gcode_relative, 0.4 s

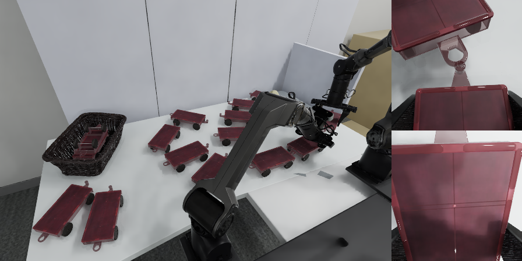R 242 -396 68, -13 8 -99, -89 -45 8, 74. L 193 -285 37, 8 -70 -71, -99 -11 -1, 75. Camera -229 435 569, 74 -33 -58, -41 -91 0

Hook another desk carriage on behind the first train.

T1 G91 G1 X-0.2 Y-0.4 Z-0.5 A0.0 B0.0 C0.0 S61.6
T2 G91 G1 X0.0 Y0.0 Z0.0 A0.0 B0.0 C0.0 S61.7
